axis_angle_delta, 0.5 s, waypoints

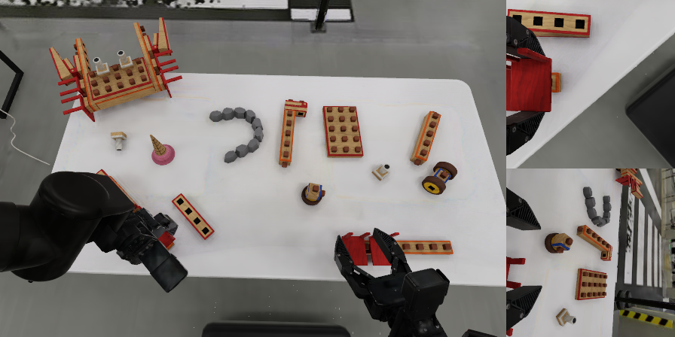R 327 -125 123, 85 19 -50, 22 -98 0, 73. L 316 304 51, 3 3 -100, -74 67 -1, 66. Camera 213 86 740, 39 1 -92, 2 -100 0

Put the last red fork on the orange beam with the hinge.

right position: 0.0 0.1 0.0; rotation: -0.16 0.68 -0.71 0.7; gripper: 7.3
left position: -0.5 0.2 -1.2; rotation: -0.18 0.88 0.44 0.4; gripper: 2.5
